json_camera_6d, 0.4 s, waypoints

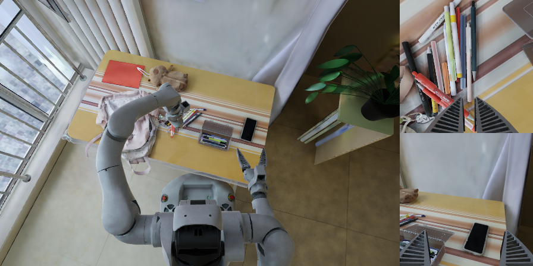R 255 89 1115, -1 -75 66, 100 -1 0, 119. L -131 -33 1313, 0 33 94, 68 70 -24, 18. Camera 1277, 1 -33 -94
{"right": {"position": [0.255, 0.089, 1.115], "rotation": [-0.001, -0.663, -0.749, 1.000, -0.006, 0.004], "gripper": 0.119}, "left": {"position": [-0.131, -0.033, 1.313], "rotation": [0.738, -0.635, 0.228, 0.675, 0.696, -0.245], "gripper": 0.018}}

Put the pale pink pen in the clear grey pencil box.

{"right": {"position": [0.255, 0.089, 1.115], "rotation": [-0.001, -0.663, -0.749, 1.000, -0.006, 0.004], "gripper": 0.119}, "left": {"position": [-0.127, -0.020, 1.343], "rotation": [0.741, -0.631, 0.229, 0.671, 0.703, -0.236], "gripper": 0.018}}
